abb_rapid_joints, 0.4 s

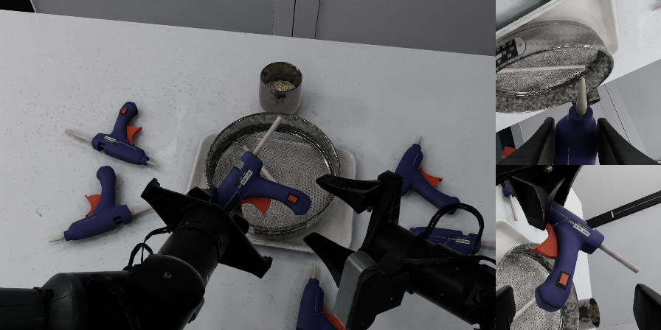R joints 9 95 -33 -62 -61 -32, 319 -78 181, 52 82 -24, 46 -3 89, 75. L joints -57 99 -55 75 41 87, 331 45 141, 80 -4 -60, 30 89 35, 30. Camera 4 -47 718, 56 10 -82, 17 -98 0
T_ROB_R: MoveAbsJ [9.1,94.6,-32.6,-62.2,-61.4,-31.7], vmax, fine, tool0;
T_ROB_R: g_MoveTo 75.4;
T_ROB_L: MoveAbsJ [-57.2,98.6,-54.7,75.0,41.4,86.7], vmax, fine, tool0;
T_ROB_L: g_MoveTo 29.5;

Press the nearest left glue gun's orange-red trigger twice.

T_ROB_R: MoveAbsJ [14.0,101.4,-34.5,-56.4,-62.4,-16.4], vmax, fine, tool0;
T_ROB_R: g_MoveTo 76.1;
T_ROB_L: MoveAbsJ [-56.8,98.5,-54.4,73.9,39.4,87.8], vmax, fine, tool0;
T_ROB_L: g_MoveTo 0.0;
